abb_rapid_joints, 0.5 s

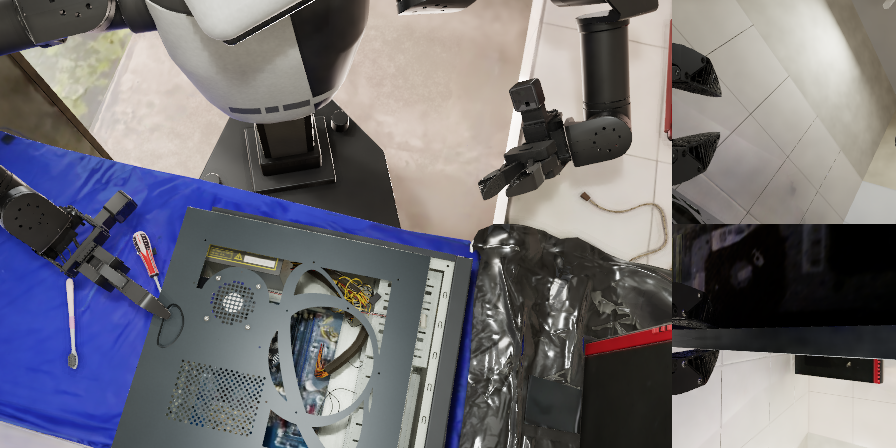R joints -59 -85 116 -107 38 -2 -55, 366 -254 200, 71 71 0, -1 1 100, 18. L joints 20 71 -11 -82 -49 -80 74, 299 310 346, 49 -71 50, -26 -67 -69, 35. Camera 579 4 1202, -31 5 -95, 18 98 0
T_ROB_R: MoveAbsJ [-58.6,-84.5,115.8,-107.3,37.6,-1.6,-55.5], vmax, fine, tool0;
T_ROB_R: g_MoveTo 18.0;
T_ROB_L: MoveAbsJ [19.8,71.0,-11.0,-81.6,-48.5,-80.2,74.1], vmax, fine, tool0;
T_ROB_L: g_MoveTo 35.5;

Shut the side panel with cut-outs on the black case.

T_ROB_R: MoveAbsJ [-57.2,-81.9,116.6,-104.3,36.8,-1.0,-58.7], vmax, fine, tool0;
T_ROB_R: g_MoveTo 0.0;
T_ROB_L: g_MoveTo 36.4;
